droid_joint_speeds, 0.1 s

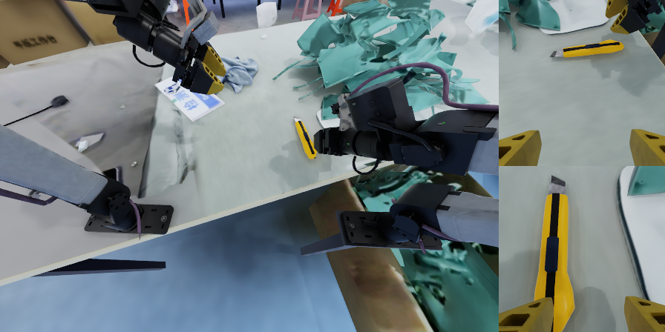R joints 39 52 18 -15 19 22, 224 -199 62, 69 14 -72, 18 -98 -2, 47. L joints -17 88 70 -49 51 59, 282 92 201, 2 -81 -58, -100 -4 2, 57. Camera -87 1 415, 52 4 -85, 4 -100 -2

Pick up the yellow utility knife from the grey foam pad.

[0.11, 0.15, -0.03, 0.18, 0.05, 0.05, 0.50, 0.00, 0.00, 0.00, 0.00, 0.00, 0.00, 0.40]
